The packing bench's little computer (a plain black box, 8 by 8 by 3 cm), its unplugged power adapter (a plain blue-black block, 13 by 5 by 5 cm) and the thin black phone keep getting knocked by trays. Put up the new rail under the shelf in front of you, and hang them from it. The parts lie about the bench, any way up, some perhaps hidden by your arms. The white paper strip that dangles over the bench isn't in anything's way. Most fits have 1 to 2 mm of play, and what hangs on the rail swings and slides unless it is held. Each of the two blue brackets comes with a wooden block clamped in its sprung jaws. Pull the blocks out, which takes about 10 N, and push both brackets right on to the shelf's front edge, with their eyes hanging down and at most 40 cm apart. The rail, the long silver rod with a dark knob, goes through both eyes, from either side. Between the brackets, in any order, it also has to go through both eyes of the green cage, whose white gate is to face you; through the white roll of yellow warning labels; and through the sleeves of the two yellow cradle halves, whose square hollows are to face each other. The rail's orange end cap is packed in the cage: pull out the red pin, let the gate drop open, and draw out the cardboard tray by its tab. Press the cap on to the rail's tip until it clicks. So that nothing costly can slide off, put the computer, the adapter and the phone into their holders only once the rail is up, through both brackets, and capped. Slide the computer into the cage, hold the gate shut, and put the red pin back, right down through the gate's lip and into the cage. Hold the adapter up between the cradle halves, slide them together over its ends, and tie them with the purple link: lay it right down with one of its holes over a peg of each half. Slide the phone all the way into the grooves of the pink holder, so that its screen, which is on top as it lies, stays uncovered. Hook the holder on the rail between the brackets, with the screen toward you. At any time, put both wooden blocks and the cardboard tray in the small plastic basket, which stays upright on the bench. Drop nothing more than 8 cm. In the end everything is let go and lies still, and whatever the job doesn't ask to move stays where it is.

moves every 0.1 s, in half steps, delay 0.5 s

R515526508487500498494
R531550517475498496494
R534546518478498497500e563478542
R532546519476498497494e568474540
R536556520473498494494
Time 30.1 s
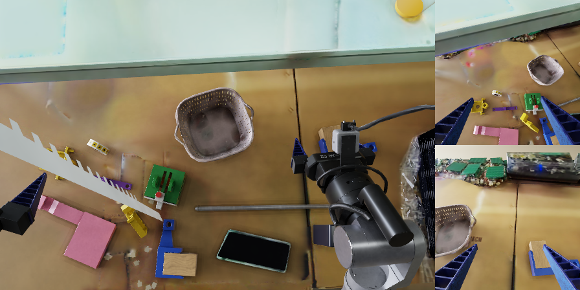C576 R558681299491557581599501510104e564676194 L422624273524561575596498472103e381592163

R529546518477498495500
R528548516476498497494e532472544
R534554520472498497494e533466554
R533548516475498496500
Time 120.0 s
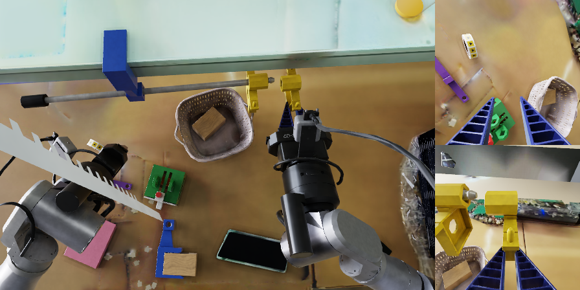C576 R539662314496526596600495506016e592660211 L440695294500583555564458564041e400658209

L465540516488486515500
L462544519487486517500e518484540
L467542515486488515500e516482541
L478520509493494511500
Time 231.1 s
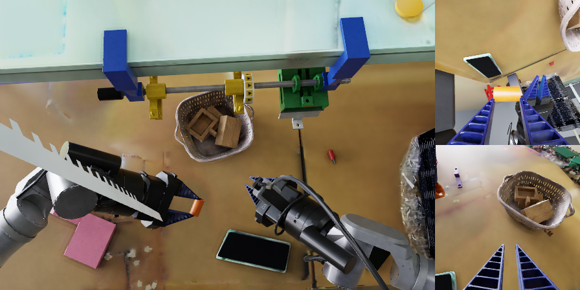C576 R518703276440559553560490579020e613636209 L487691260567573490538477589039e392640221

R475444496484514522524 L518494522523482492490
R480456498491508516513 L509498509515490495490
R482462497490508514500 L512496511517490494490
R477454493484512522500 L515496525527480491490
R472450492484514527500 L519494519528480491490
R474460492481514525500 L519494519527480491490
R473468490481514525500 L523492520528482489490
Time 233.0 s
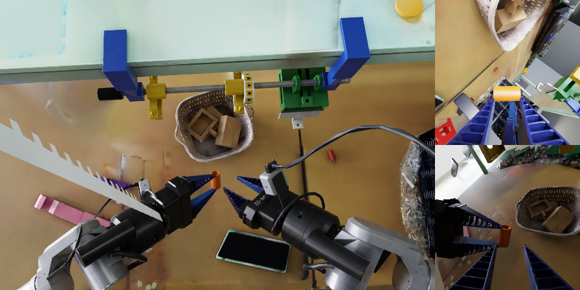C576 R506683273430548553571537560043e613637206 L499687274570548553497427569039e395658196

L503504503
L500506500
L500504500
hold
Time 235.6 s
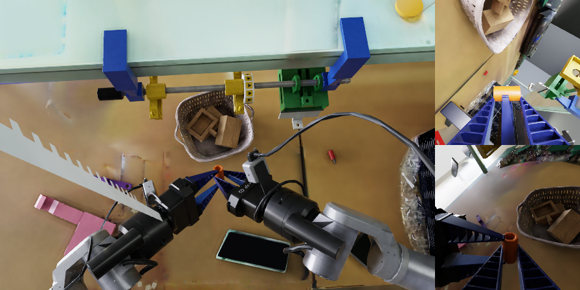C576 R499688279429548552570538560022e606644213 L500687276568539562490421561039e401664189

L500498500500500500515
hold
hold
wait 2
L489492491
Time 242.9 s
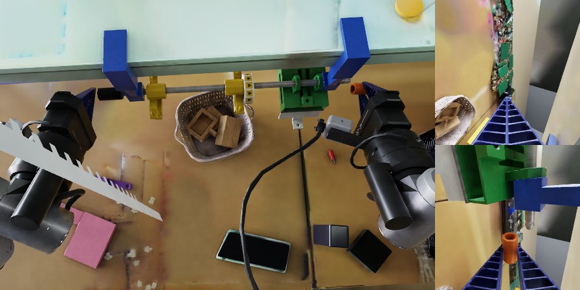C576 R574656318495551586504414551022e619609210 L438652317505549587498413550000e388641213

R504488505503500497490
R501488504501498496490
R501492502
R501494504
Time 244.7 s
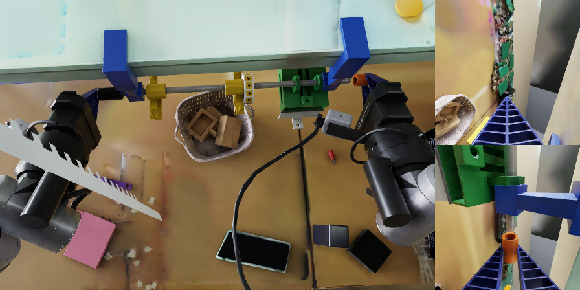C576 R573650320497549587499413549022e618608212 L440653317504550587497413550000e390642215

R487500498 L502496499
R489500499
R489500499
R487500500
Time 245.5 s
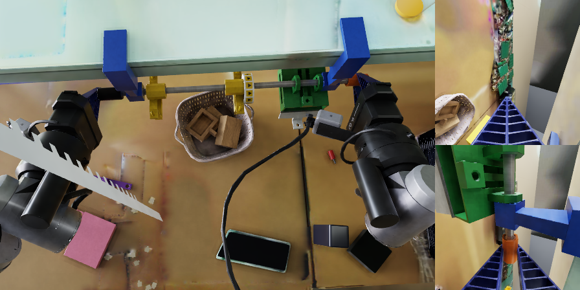C576 R568649320497549587499413549022e616611215 L441652317505550587498413550000e390642215

R487500498
R487500498
R487500498
R489500497
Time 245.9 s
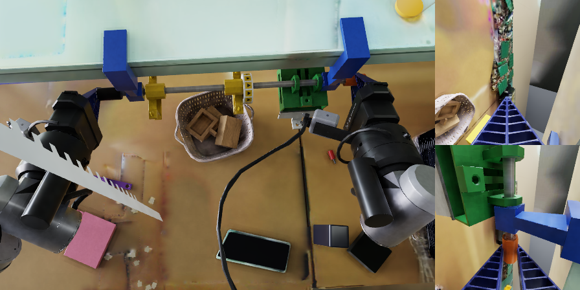C576 R567649320498549587499413549022e616612217 L441652317505550587498413550000e390642215

R489500497
R489500497
R489500497
R489500497
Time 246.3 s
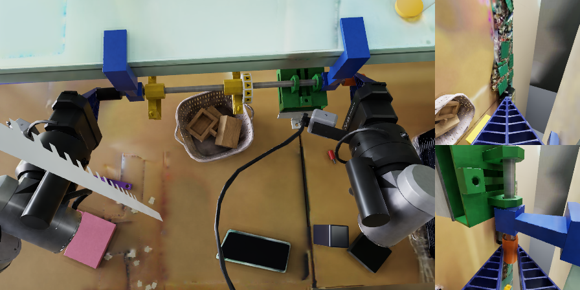C576 R567650320498549587499413549022e615612217 L441652317505550587498413550000e390642215

R491500499
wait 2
R496500499 L501500502
R494500500 L503500501
R496500499
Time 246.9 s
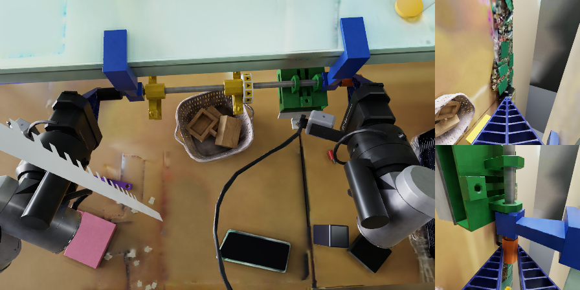C576 R565650319497549587499413549022e615612218 L441652317505549587498413550000e390642215

R496500499
R496500499
R496500499
R496500499
R496500499
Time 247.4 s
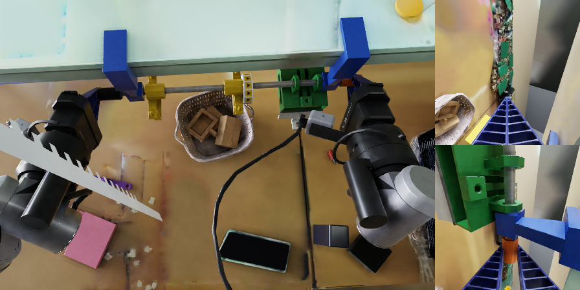C576 R565650319497549587499413549022e615613218 L441652317505549587498413550000e390642215

R496500499
R496500499
R496500499
hold
hold
R496500499
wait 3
R500500500 L496502499
R503500501 L487502500
R506500500 L482492485
R513500500 L477484470
R515500501 L482474453
R515500501 L486470446
R515500501 L492474458
R513500502499506498519 L492488484
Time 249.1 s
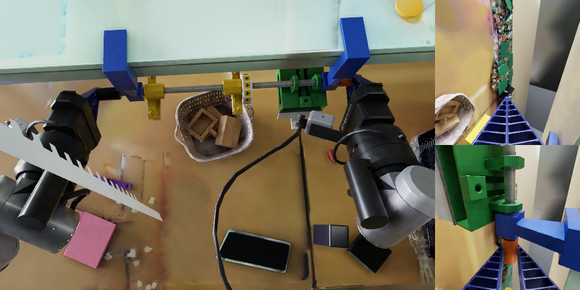C576 R565650319496548587499412548022e615612217 L440652316506549587497413550000e389642214

R513500502499506498519 L492498496
R513500502501504497515 L492502501
R513500502 L494500500
R513504500 L494500500
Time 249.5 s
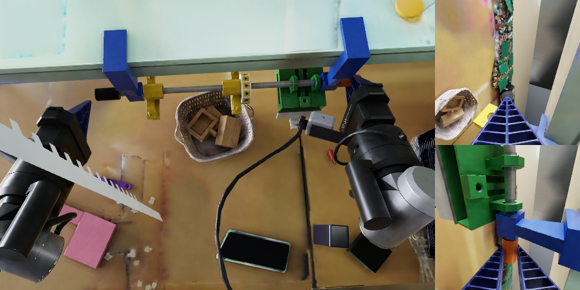C576 R565650319495548587499412548022e615612217 L438647307506549587497413550000e385639209

R513502500 L494502500
R513502500 L494502500
R513492483 L494500500
R515484470 L494500500
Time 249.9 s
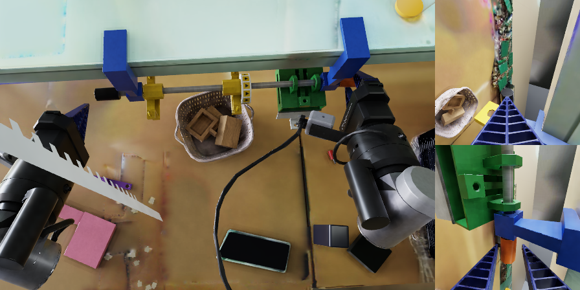C576 R565649320496548588499412548039e615612217 L438646306506549587497413549000e384638208

R513482470 L494502500
R511490484 L494502500
R513492487 L494500500
R514490485 L494500500
R514490485 L494500500
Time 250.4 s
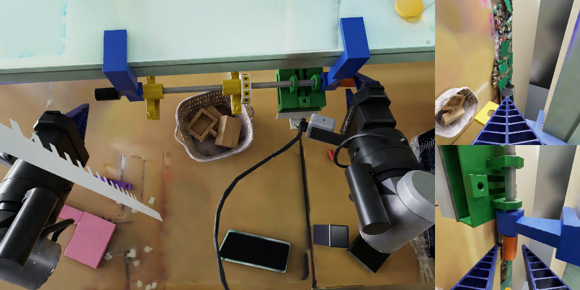C576 R565648317496548588499412548039e616611216 L438646306506549587497413549000e384638208

R513492487 L494500500
R514494491 L494500500
R513496494 L496502499
R513496494
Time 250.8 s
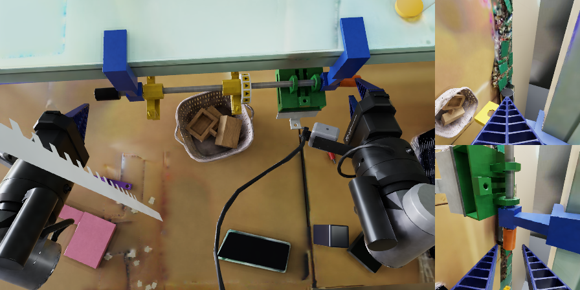C576 R565646313496548588499412548039e617608214 L438646306506549587497413549000e384638208

R512494492
R514494491
R513496496
R513500500
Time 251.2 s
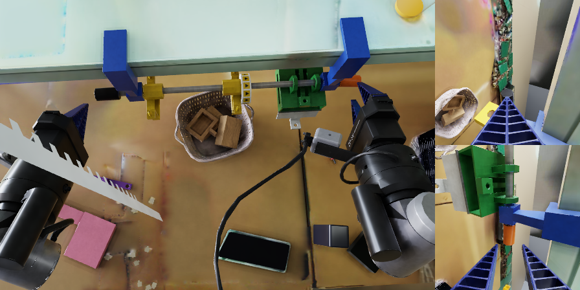C576 R565644310496548588499412548039e618606212 L438646306505549587497413550000e384638208

R513500502
R513500502
R513498502
R511498503
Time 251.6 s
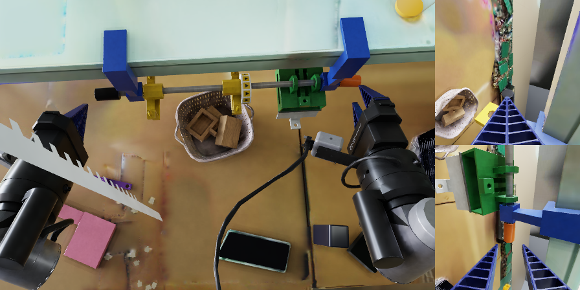C576 R565643309496548588499412548039e618604211 L438646306505549587497413550000e384638208

R511498503
R511498503
R513498502
R513498502
R513498502
R511500503
R511500503
R509500503
R509500503
R509500501
R509500501
R509500501
R509500501
R509500501
R509498501
R507498502
R505500503
R505500503
R507500502
R507500502
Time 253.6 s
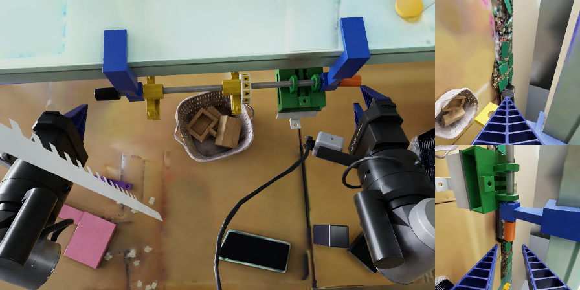C576 R566643308497548588499412548039e618604211 L438646306505549587498413550000e384638208

R507500502
R505498503
R505498503
R504500501
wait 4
R505514484492512509500
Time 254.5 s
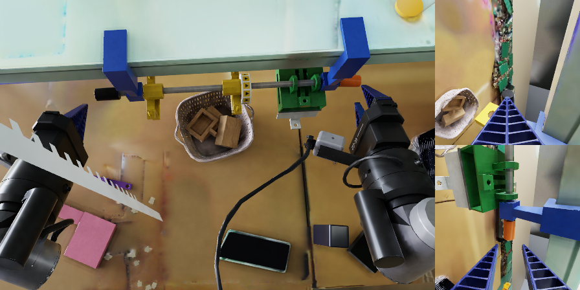C576 R566643309497548588499412548039e618604211 L438646306505549587498413550000e384638208

R505530465486524515500
R496532457486526515505
R496532457484526516505
R498536456484526516505
R499534458486526515500
R498536456484526516500
R499534458484528516500
R499532458484528516506
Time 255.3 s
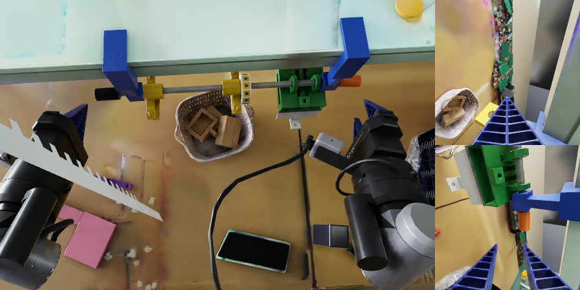C576 R568649302507556582517418555042e616608215 L438646306505549587498413550000e384638208

R501532460484526516506e491490516
R503532459484526516505e495480510
R505534458486528515500
R503536459486528515500
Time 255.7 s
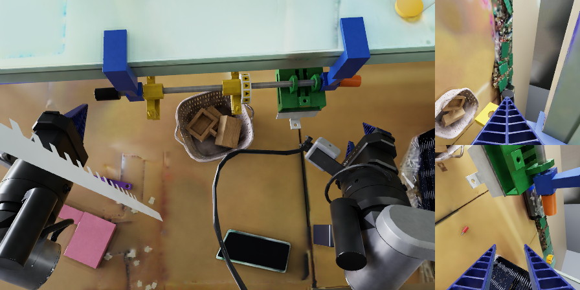C576 R569657292516567572538428558046e613613221 L438646306505549587498413550000e384638208

R503536457482528516500e499488503
R503534459484528516506e502478499
R506532460485528513506
R504536456484526514505
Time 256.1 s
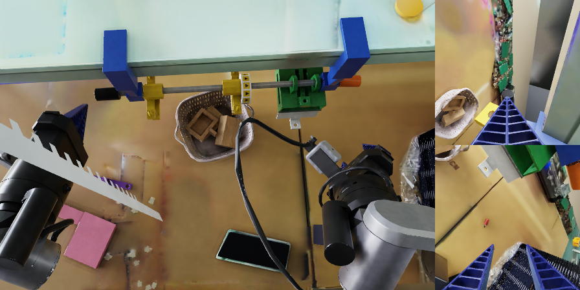C576 R569664283521577560559441555052e611613224 L438646306505549587498413550000e384638208

R505536458484528516500
R503536459485528518500e512476485
R503534457484528516500e513470483
R507534458484528514505
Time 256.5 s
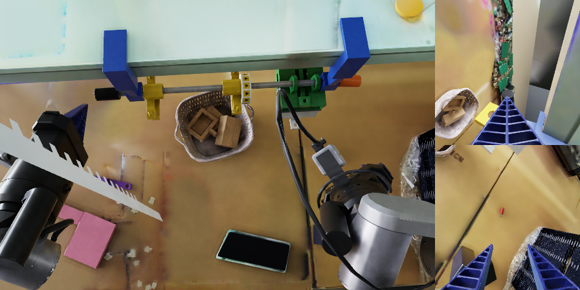C576 R570672274523586546576455546057e611612224 L438646306505549587498413550000e384638208

R504536456482528516505
R504536456482530516505
R503534459484530516500
R503520476492516509500
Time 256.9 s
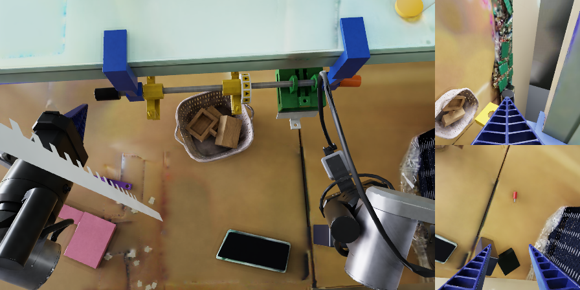C576 R570680265520593531589470533060e613611222 L438646306505549587498413550000e384638208

R503516478492514507500
R502520474491518509500
R504522473491518509500
R501512485494510506500
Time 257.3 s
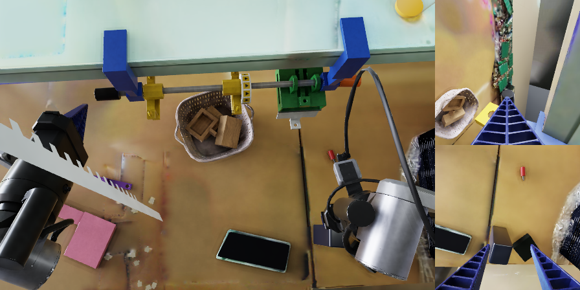C576 R571687256513598516597484516066e615609218 L438646306505549587498413550000e384638208

R501508489496508506506
R500510487496508506506
R501510485495508504500
R501508489495508504500
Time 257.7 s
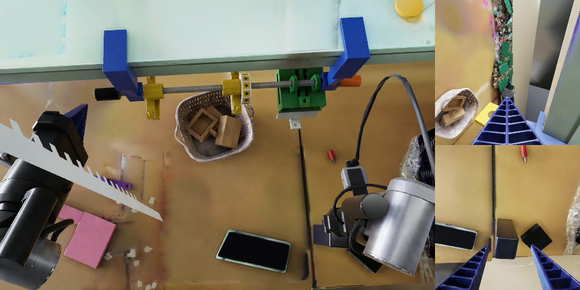C576 R571691250508599508600492504066e617609214 L438646306505549587498413550000e384638208

R501508489495506504500
R501508491497506503500
R501508489497506503500
R501508489497506503500
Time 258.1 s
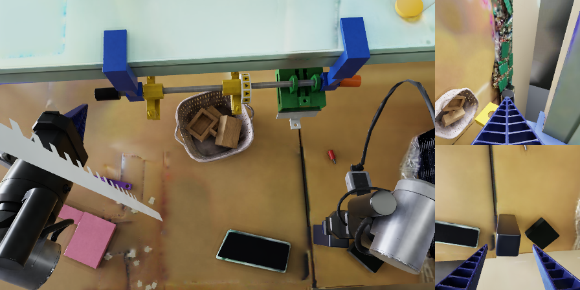C576 R571693248505600504600495499071e618608212 L438646306505549587498413550000e384638208

R500504494
hold
hold
hold
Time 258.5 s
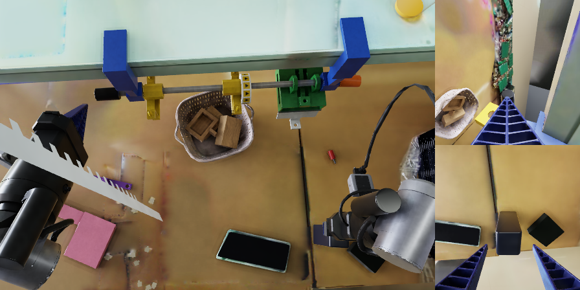C576 R571695245502600501600498494072e619608210 L438646306505549587498413550000e384638208

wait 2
R500526500
R499552498
R497564492
R498562494499502503500
R499558496
R501556496
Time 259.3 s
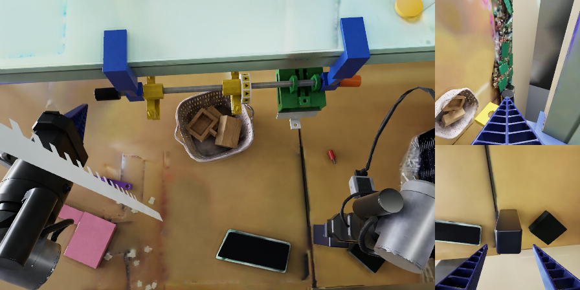C576 R572697245501600501600499492072e619609210 L438646306505549587498413550000e384638208

R499550496
R499544496
R499526498500500500460
R499508498500500500460
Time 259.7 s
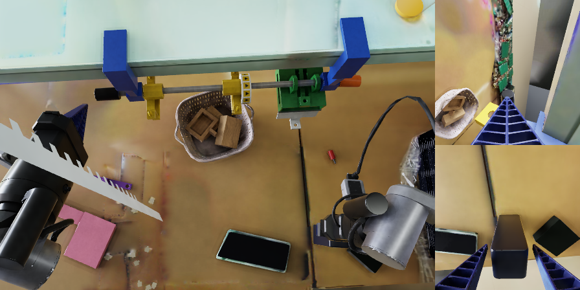C576 R571709244500600501600500491072e618616210 L438646306505549587498413550000e384638208

R500500500500498500460
R500500500500498500460
R500500500500500500460
R500500500500500500460
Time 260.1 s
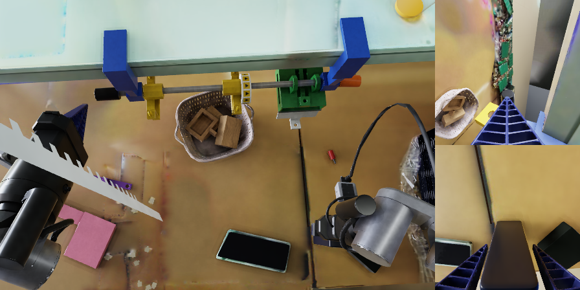C576 R571718244500600500600500490065e617621210 L438646306505549587498413550000e384638208

R501484502
R499468504
R497456516e501488502
R496454520e499490504
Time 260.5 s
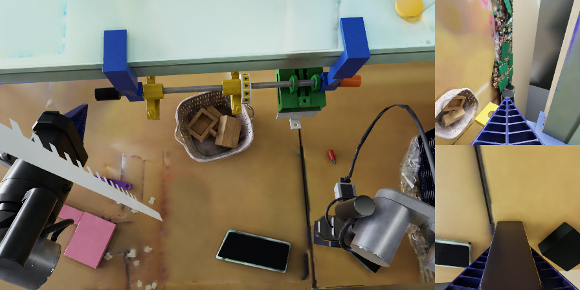C576 R571719244500600500600500491051e617621210 L438646306505549587498413550000e384638208

R499472515
R500490506
hold
hold
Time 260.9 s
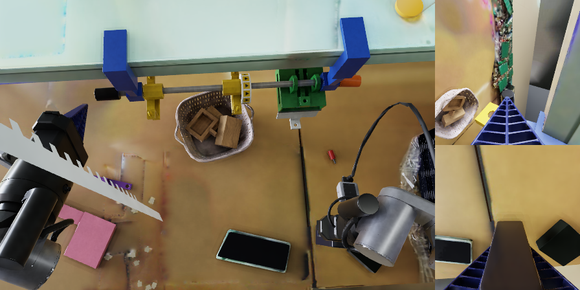C576 R572715244500600500600500490051e617620210 L438646306505549587498413550000e384638208

hold
hold
hold
hold
